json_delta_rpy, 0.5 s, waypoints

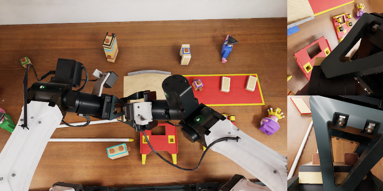R 248 77 216, 15 90 -40, 90 4 43, 63. L 249 81 215, 2 -81 -59, -33 -56 76, 31. Camera 66 30 793, 36 -1 -93, -3 -100 0

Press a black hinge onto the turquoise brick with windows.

{"right": {"position": {"x": 0.4, "y": 0.1, "z": 0.4}, "rotation": {"roll": -0.3, "pitch": 0.7, "yaw": -0.3}, "grip": 1.00}, "left": {"position": {"x": 0.5, "y": 1.1, "z": -0.5}, "rotation": {"roll": 0.5, "pitch": 0.4, "yaw": 0.3}, "grip": 0.00}}
